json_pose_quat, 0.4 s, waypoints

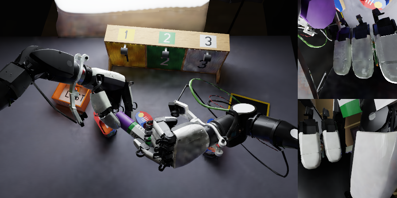R 312 63 174, -15 71 -69, 55 -52 -66, 32, tips 40 100 68, 43 43 73, 22 73 5, 37 71 -9, 48 71 -25. L 358 119 167, -63 -78 9, 56 -52 -65, 30, tips 45 -99 70, 44 -42 73, 22 -72 11, 34 -72 -3, 47 -70 -18. Camera 173 51 726, 40 1 -92, 2 -100 0
{"right": {"position": [0.312, 0.063, 0.174], "rotation": [0.394, -0.870, -0.293, -0.045], "gripper": 0.032, "thumb": [0.040, 0.100, 0.068], "index": [0.043, 0.043, 0.073], "middle": [0.022, 0.073, 0.005], "ring": [0.037, 0.071, -0.009], "little": [0.048, 0.071, -0.025]}, "left": {"position": [0.358, 0.119, 0.167], "rotation": [0.069, 0.472, 0.484, -0.733], "gripper": 0.030, "thumb": [0.045, -0.099, 0.070], "index": [0.044, -0.042, 0.073], "middle": [0.022, -0.072, 0.011], "ring": [0.034, -0.072, -0.003], "little": [0.047, -0.070, -0.018]}}

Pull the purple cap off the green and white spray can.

{"right": {"position": [0.311, 0.063, 0.174], "rotation": [0.394, -0.870, -0.294, -0.042], "gripper": 0.060, "thumb": [0.039, 0.109, 0.069], "index": [0.043, 0.034, 0.075]}, "left": {"position": [0.359, 0.121, 0.166], "rotation": [0.070, 0.473, 0.486, -0.731], "gripper": 0.010}}
